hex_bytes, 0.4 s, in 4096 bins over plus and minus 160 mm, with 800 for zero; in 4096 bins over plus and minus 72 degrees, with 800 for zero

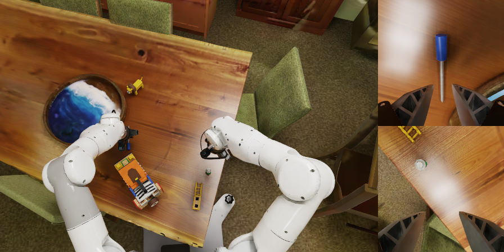R 105 1114 385, -1 99 14, -63 -11 77, 44. L -321 1232 499, -2 97 26, -100 0 -10, 25. Camera 1285, -1 91 41, 100 1 0

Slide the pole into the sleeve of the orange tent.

80080080080080080075281D8029A4800800800BF9
